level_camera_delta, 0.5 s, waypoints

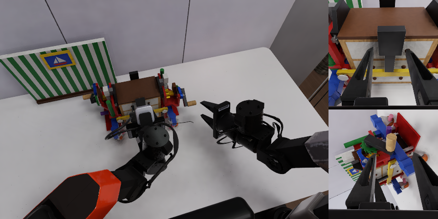R 122 562 344, -53 43 73, 11 89 -44, 45. L -68 541 338, -25 17 95, 97 1 25, 40. Camera 663, 0 85 52, 100 0 0

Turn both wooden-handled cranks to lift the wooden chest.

R500500500500500500501 L490475439499500495501
